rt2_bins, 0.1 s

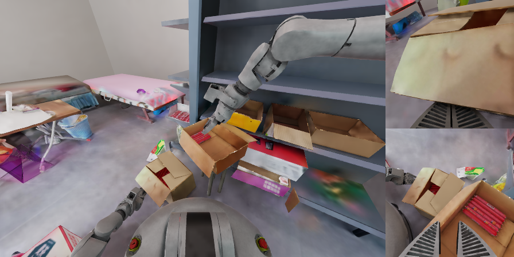R 500 -39 653, 25 42 -87, 94 -32 12, 29. L 460 340 185, 82 -12 -55, -32 -91 -28, 0. Base. Camera 38 24 987, 81 0 -58, 0 -100 0

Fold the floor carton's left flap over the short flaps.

0 128 128 128 128 128 128 191 122 129 138 128 129 128 255 128 128 128
